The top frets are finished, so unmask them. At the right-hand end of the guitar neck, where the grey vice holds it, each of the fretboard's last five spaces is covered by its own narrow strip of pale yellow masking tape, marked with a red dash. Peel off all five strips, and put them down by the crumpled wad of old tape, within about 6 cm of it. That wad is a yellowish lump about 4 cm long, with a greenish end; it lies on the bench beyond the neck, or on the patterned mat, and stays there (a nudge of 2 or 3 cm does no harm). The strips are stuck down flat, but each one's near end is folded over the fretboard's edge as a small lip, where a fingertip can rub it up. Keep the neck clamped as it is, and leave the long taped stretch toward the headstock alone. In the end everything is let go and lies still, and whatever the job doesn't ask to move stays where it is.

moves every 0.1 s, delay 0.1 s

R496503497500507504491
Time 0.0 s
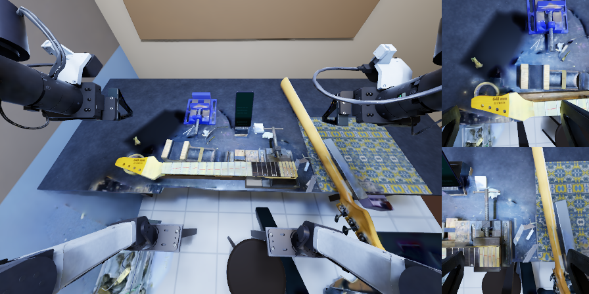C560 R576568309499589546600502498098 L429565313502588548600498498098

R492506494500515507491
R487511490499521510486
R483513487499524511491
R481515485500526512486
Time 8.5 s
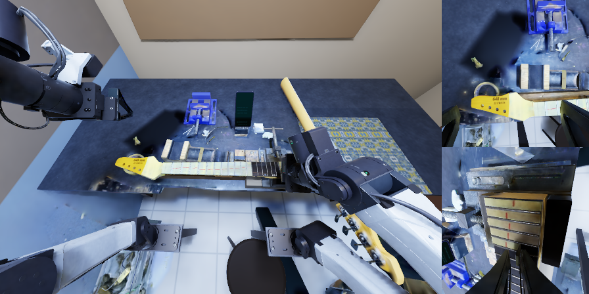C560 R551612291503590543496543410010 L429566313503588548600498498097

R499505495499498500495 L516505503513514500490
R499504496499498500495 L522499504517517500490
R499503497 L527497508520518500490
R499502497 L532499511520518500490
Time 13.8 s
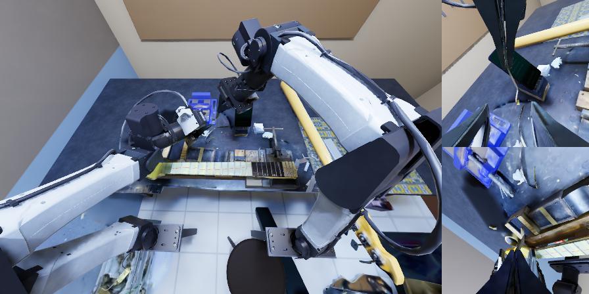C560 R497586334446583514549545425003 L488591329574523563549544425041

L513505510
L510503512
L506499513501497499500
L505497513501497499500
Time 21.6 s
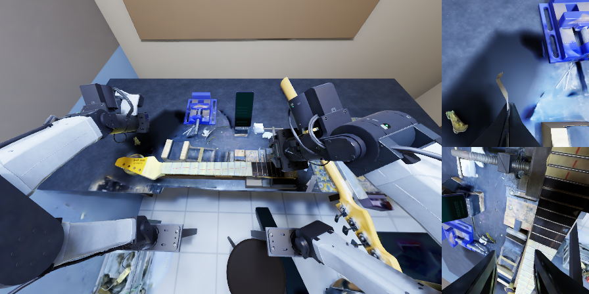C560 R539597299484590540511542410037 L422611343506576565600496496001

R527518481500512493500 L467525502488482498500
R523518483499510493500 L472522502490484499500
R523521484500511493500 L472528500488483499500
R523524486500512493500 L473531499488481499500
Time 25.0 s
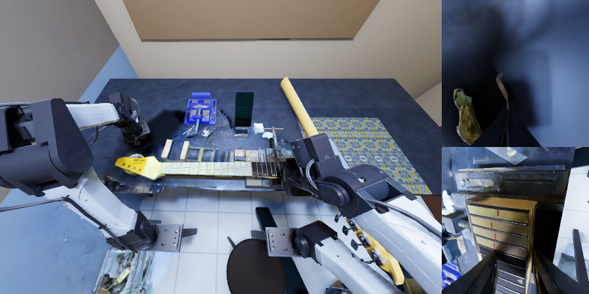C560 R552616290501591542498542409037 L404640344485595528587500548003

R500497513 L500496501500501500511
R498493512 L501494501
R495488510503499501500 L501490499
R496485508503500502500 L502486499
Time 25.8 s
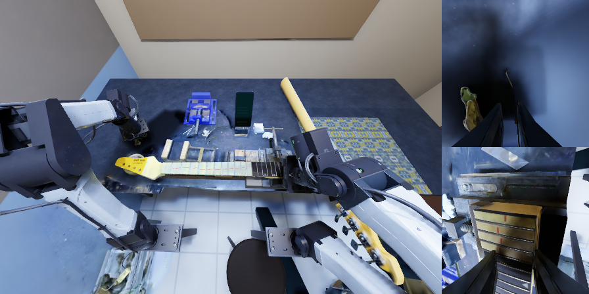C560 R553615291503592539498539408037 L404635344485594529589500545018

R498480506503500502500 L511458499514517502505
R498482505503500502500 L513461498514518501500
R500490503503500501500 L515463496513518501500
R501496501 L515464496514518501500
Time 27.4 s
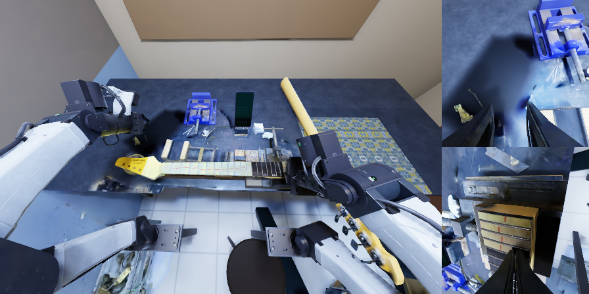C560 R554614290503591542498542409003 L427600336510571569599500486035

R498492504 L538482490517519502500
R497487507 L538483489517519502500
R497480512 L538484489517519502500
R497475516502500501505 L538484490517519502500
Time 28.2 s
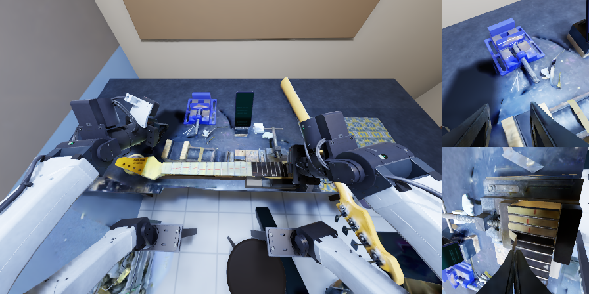C560 R554606296503591541496541409003 L448596328532556577590509457040

R489467531500492504500 L538485492518518501500
R481469531499486507500 L537485492518518501500
R482479521498486507500 L528486494515514501500
R474484518498485507500 L524486495514513501500
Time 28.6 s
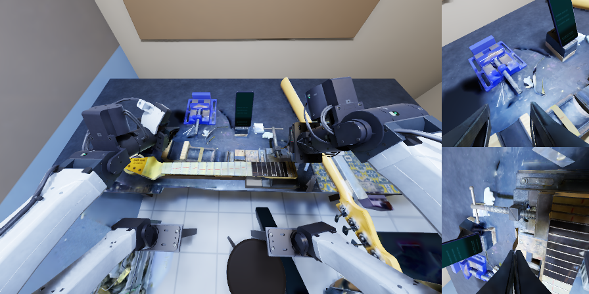C560 R552596307499591542500542409003 L458595326543548576582515444040

R467485517498484508500 L524486496514512501500
R461483522499484508500 L526488495514513500500
R455484523499483509500 L528490494514514500500
R453485521499483509500 L527489496515513500500
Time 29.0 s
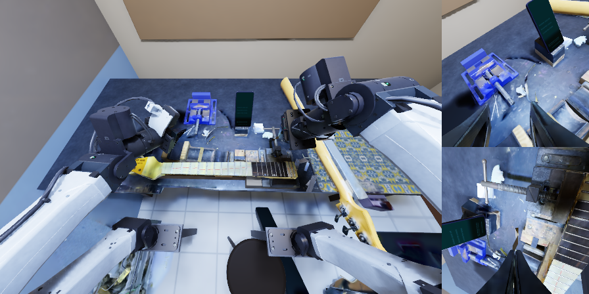C560 R545593314489591539510540409003 L465593325550544575576521438040

R453487519499484509500 L528489496515513500500
R452488519499484509500 L528490498514513500500
R452489518499484509500 L527493500513513500500
R452489517498484509500 L526494501513513500500
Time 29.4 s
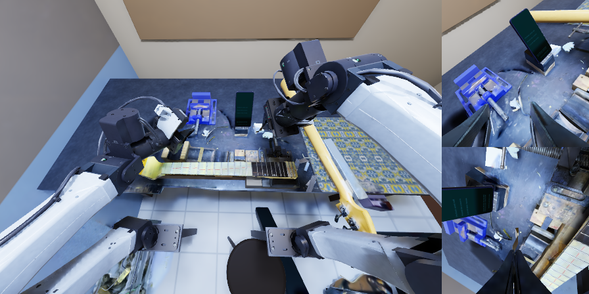C560 R532590321478591536521540411003 L473592324557537573569527433040

R451490516498484510500 L525495501513514500500
R450491515498483510500 L525494501514514500500
R450492514498483510500 L525493501514514500500
R453493513498483509500 L522493501514514500500
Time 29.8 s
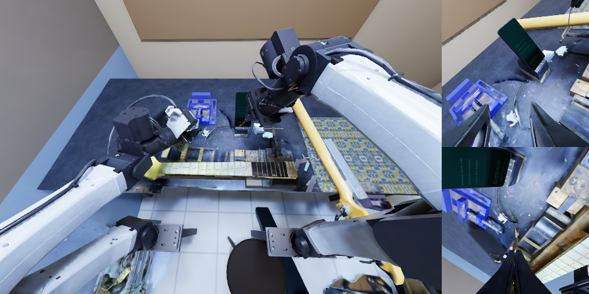C560 R519588327467589531530541414003 L479593326564533569561532428040

R458493510498484509500 L519493500514513500500
R464494507498486508500 L515492500513512500500
R469495504498488507500 L513491499512511499500
R476495502499490506500 L511490497510510499500
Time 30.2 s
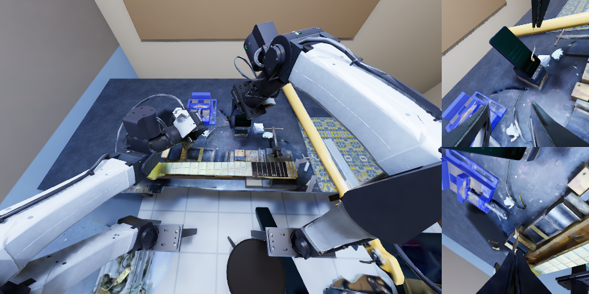C560 R508587332459587525539542418003 L484594328569530566554538425040

R479496501499490506500 L509490497509508499500
R481496501499490506500 L508489497508506499500
R480496502499491506500 L507490498507505498500
R481497502498491506500 L507490498506505498500
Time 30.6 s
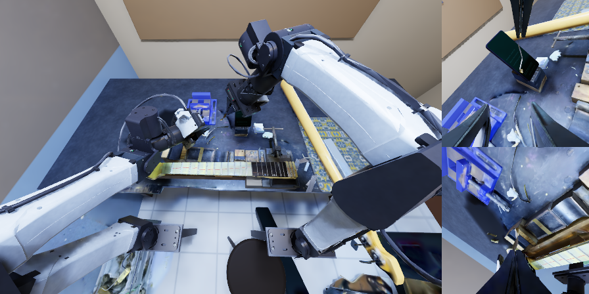C560 R504587333454586522543543421003 L485595328572528564551540424040

R481497501498491506500 L507490498506504498500
R481497501498491506500 L508490498506504498500
R482497500498491506500 L508489498506504498500
R485497499499492505500 L505489499506503498500
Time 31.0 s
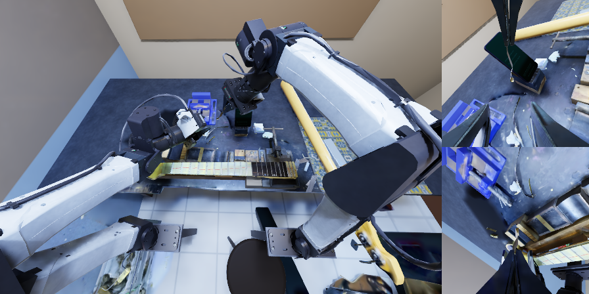C560 R501587334451585518546543423003 L486595328572528563551541424040

R487497498499494504500 L504489499506503498500
R489497497499495503500 L503488499506503498500
R490497498499496503500 L503489499506503499500
R490497499499497503500 L503489498506503499500
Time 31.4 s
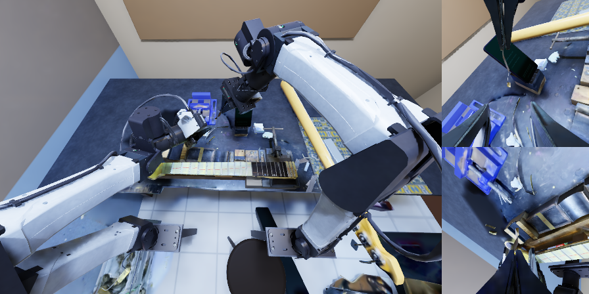C560 R500587334449585517548544424003 L487595329573527563550541424040

R491498499499497503500 L503490498505503499500
R492499499499497503500 L502492498504502499500
R495499499 L502495498
R497499499 L501497499
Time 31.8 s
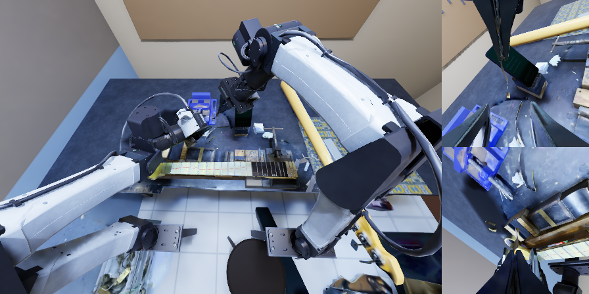C560 R498586334447584515549544425003 L487593329574524563549543425040

hold
hold
hold
hold
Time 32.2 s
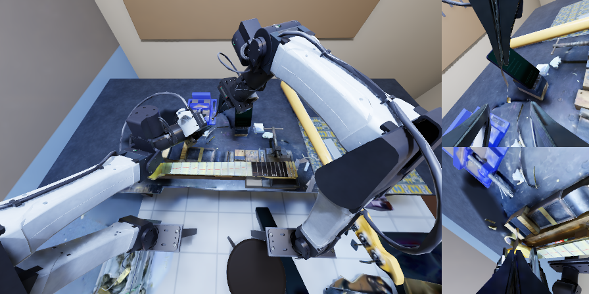C560 R497586334446583514549544425003 L488592329574523563549544425040

L505502505
L509503510
L512503514
L510504518
L506501517
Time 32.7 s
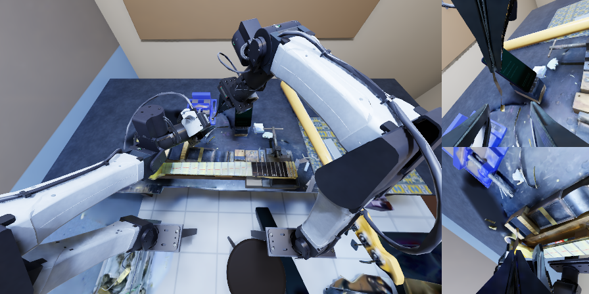C560 R497586334446583514549544425003 L491593329576524560547544423040

L504500516500497500495
L503500515500497500495
L504501515499497499490
L504503515499497500490
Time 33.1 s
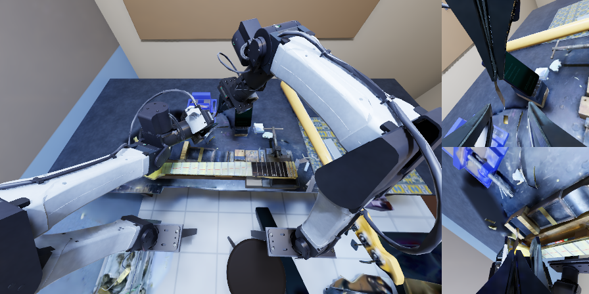C560 R497586334446583514549544425003 L493593332576523560547545424034

L504503514499497500490
L502502512499497500490
L500501510499496499490
L499502508499496499490
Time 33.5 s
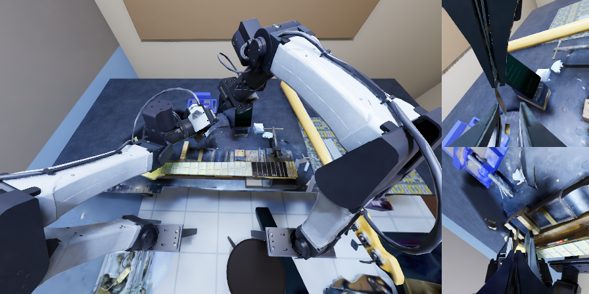C560 R497586334446583514549544425003 L495593334576523560546545424019

L499502508498497499492
L498504508498497500494
L498504507498497500495
L498504506498497500495
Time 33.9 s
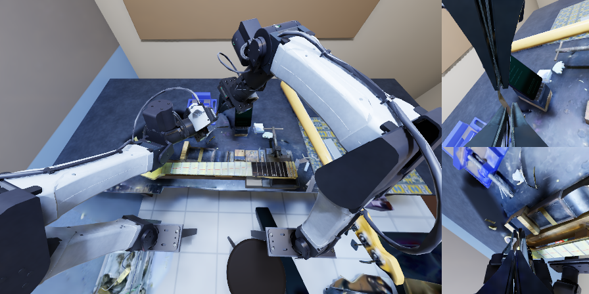C560 R497586334447583514549544425003 L495593335576523561548545424004

L499503504
L500503502
R498498500 L500503501
R498499499 L500503500
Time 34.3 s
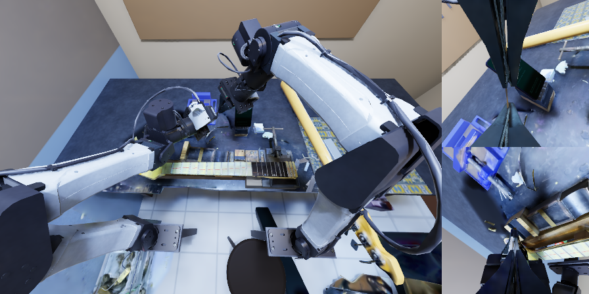C560 R498587334448584515549544425003 L495593336575523562549544425000

R498499499 L500503500499500501505
R498499499 L500503500
R498499499 L500503499
R498499499 L500503499
R498499499 L500503499
R498499499 L500503499
R498499499 L500503499
R499499499 L500503499
R499499499 L500503499
R498499499 L500503499
R499499499 L500503499
R499499499 L500503499
R499499499 L500503499
R499499499 L500503499
L500503499
R499499499 L500503499
L500503499
R499499499 L500503499
R499499499 L500502499
L500502499
L500502499
L500502499
L499502499
R499499499500500500535 L499502499
R499499499500500500535 L499502499
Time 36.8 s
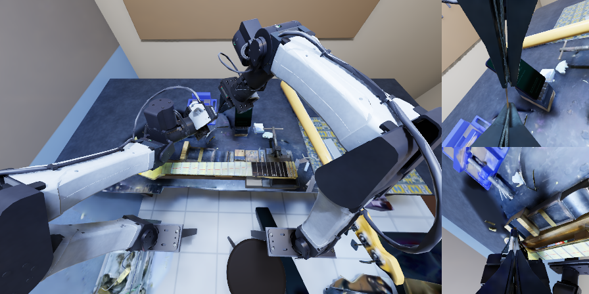C560 R498586334446583514549544425010 L495594336575524562549544425000

R502501502501501498520
R508503506503503495500 L500492502504500498500
R510504508503504494500 L500490502505500498500
R510504508503504494500 L500490502505500498500
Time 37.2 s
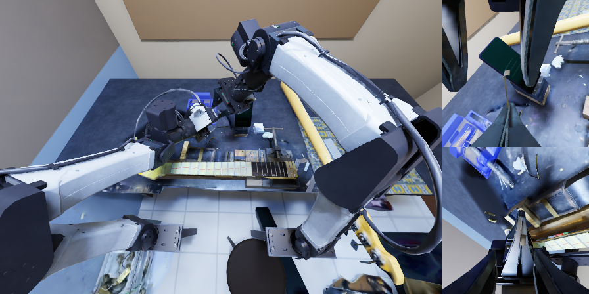C560 R495585332442581510549545425037 L494596335574527561548542423000

R515504507503503495500 L489490497499493497500
R519503506502503497500 L479491491494487496500
R523503499502505496500 L465492488489482496500
R529505494502508495500 L456491489487480495500
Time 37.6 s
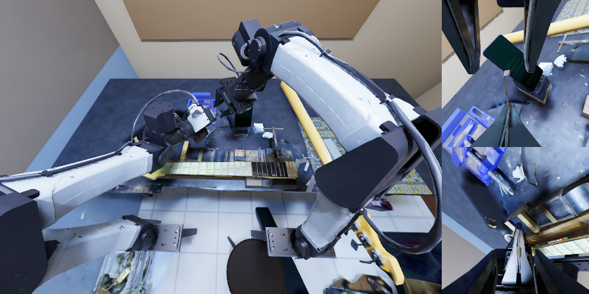C560 R498586334445583513549544425037 L492595334571527565553540425000

R524503491502507495500 L461497494488483496500
R524501490502509496500 L458508496485483497500
R526504489502510495500 L457514494484483497500
R526508488501510495500 L459511494485484497500
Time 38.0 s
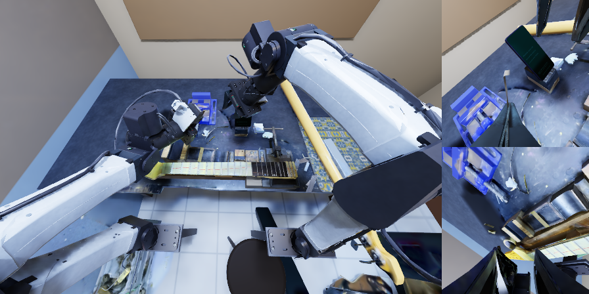C560 R504587330449584518546544422037 L480592332560531574566532432000

R528508487501511495500 L458508493486484496500
R528507487502511495500 L457508494486484496500
R526508488501511495500 L460507495487485496500
R526507486501511495500 L459506495487485496500
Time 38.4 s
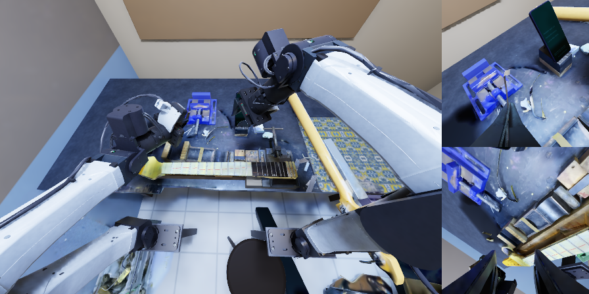C560 R512588325455586522540542419037 L467595332548539578578522441000

R527508485501512494500 L459504496487485496500
R526510485501511495500 L462499497489486496500
R527509485501511494500 L462495499490485496500
R528510484501512494500 L461494499490485496500
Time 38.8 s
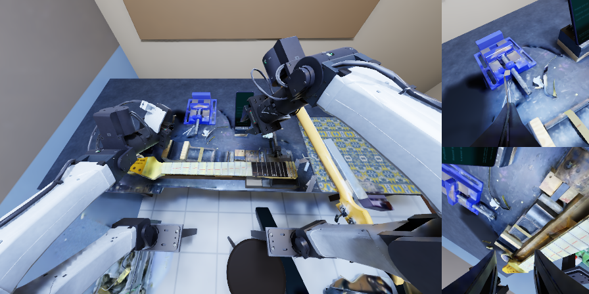C560 R518589319460588527534542416037 L454600331536550579587513452000

R525510486500511494500 L463494500491486497500
R527511484500512494500 L461497500490485497500
R528511483500512494500 L459501500489485496500
R526513482499511494500 L462503500489486496500
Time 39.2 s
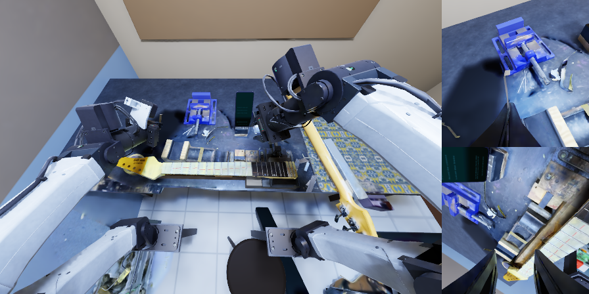C560 R525590314466588532528542414037 L442600332526556579593507465000

R527512482500512494500 L461504500489485496500
R528513481499512494500 L461504500489485496500
R527514482499512494500 L463503500490486497500
R528515482499512493500 L461505499489484497500
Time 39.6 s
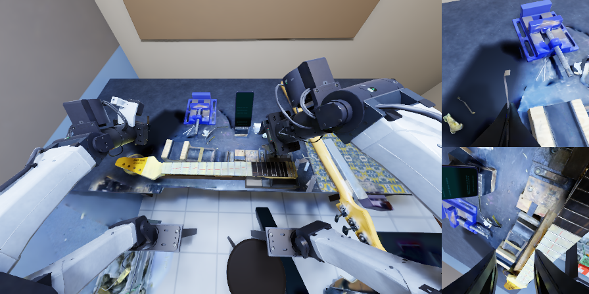C560 R531591308473589536521543412037 L429603332515564575598501479000

R529517480499512493500 L460507499489484496500
R527517481498512493500 L464507499490485497500
R528518480498512493500 L462510499489484497500
R528519480498512493500 L462513499489484497500
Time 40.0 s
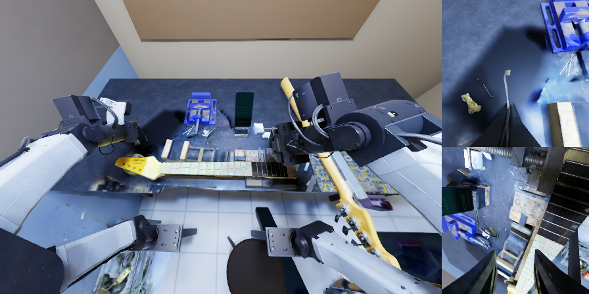C560 R538593302479589540515544411037 L417607333506572569600497494000

R527521481497512493500 L464511499490485497500
R528522481498512492500 L464515498490484497500
R528524481498512492500 L465518498489483497500
R526523482498512493500 L468516499490484497500
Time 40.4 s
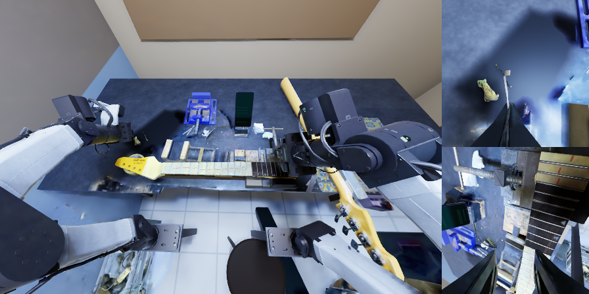C560 R544597297487590542508544410037 L407614333499579561600495509000

R525525484498512493500 L469521499489483497500
R525528485498513492500 L470524498489482498500
R523528487498512493500 L473523499490483498500
R520527491499509494500 L476524498490482498500
